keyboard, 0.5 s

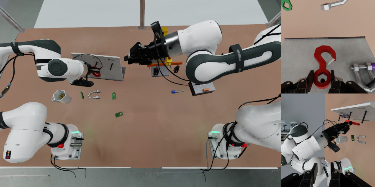R -58 479 341, -90 43 -4, 43 90 4, 30. L -316 742 454, 4 87 50, -99 -2 12, 37. Camera 935, -1 93 36, 100 1 0

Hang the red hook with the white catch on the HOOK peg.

L> a1 r2 s8 x37
